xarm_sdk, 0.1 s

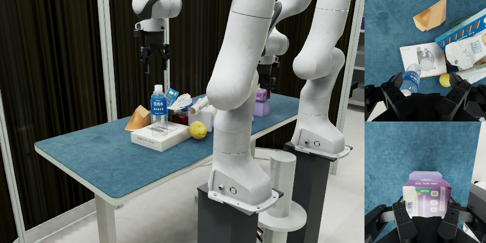R 365 -422 109, 0 1 -100, -100 -7 -1, 60. L 487 149 290, 0 0 -100, 4 -100 0, 85. Camera -605 1005 564, 69 -64 -34, -68 -74 0
right.set_servo_cartesian([365.0, -422.3, 108.6, -179.7, 0.5, -86.1])
right.set_gripper_position(601)
left.set_servo_cartesian([487.1, 149.5, 290.0, 179.8, 0.1, 2.1])
left.set_gripper_position(849)

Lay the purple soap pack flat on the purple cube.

right.set_servo_cartesian([370.1, -426.7, 98.1, -180.1, -0.1, -85.7])
right.set_gripper_position(627)
left.set_servo_cartesian([487.1, 149.4, 290.0, 179.7, 0.1, 2.2])
left.set_gripper_position(850)
